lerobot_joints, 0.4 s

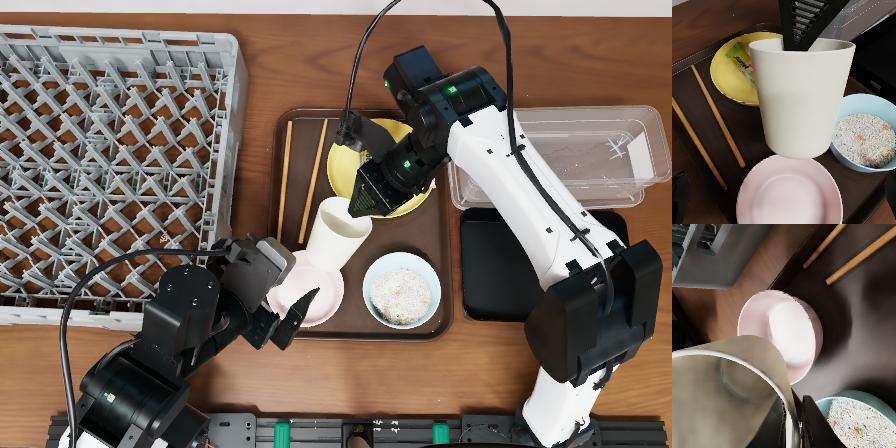R joints 27 112 102 -78 -35 -15, 298 4 182, -23 54 -81, 60 -58 -55, 7. L joints -30 34 34 -33 11 6, 203 99 211, 63 -56 -53, -66 -75 1, 91. Camera 26 34 896, 33 0 -94, 1 -100 0
{"right_j1.pos": 26.7, "right_j2.pos": 112.0, "right_j3.pos": 101.8, "right_j4.pos": -77.6, "right_j5.pos": -35.5, "right_j6.pos": -15.0, "right_grip.pos": 8, "left_j1.pos": -30.2, "left_j2.pos": 34.5, "left_j3.pos": 34.1, "left_j4.pos": -32.9, "left_j5.pos": 11.4, "left_j6.pos": 5.7, "left_grip.pos": 100}

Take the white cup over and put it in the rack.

{"right_j1.pos": 26.5, "right_j2.pos": 112.0, "right_j3.pos": 102.1, "right_j4.pos": -77.6, "right_j5.pos": -36.1, "right_j6.pos": -15.7, "right_grip.pos": 0, "left_j1.pos": -30.2, "left_j2.pos": 34.9, "left_j3.pos": 36.2, "left_j4.pos": -33.5, "left_j5.pos": 12.8, "left_j6.pos": 6.7, "left_grip.pos": 100}
